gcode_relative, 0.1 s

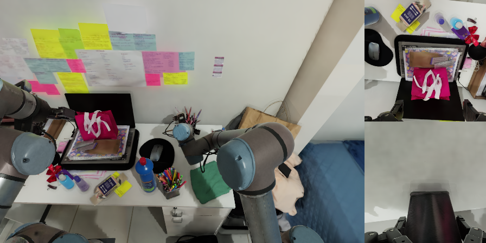R 620 -40 64, 65 -19 -73, 28 96 0, 77. L 377 453 434, 50 1 -87, -4 100 -1, 88. Camera -97 45 947, 66 -4 -75, -4 -100 2

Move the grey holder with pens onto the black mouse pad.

T1 G91 G1 X0.4 Y-0.1 Z-0.1 A0.0 B0.0 C0.0 S36.8
